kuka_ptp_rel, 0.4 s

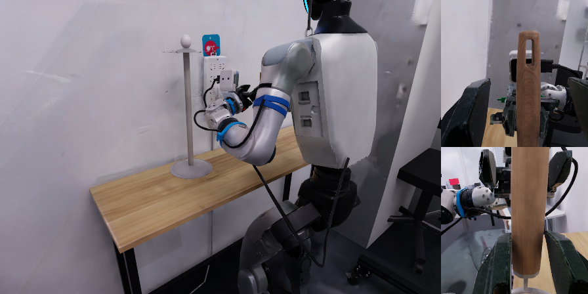R joints -13 -15 5 -8 26 10 81, 186 -5 239, -6 98 19, 99 8 -11, 22. L joints -3 32 -2 -23 -49 7 -63, 189 41 294, 12 -93 34, -99 -9 12, 55. Camera -348 575 432, 73 -55 -40, -60 -80 0

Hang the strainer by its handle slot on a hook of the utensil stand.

R: GRIP(0.0)
L: PTP_REL {A1 -3.22, A2 -4.04, A3 -5.53, A4 -0.53, A5 4.67, A6 0.69, A7 5.00}
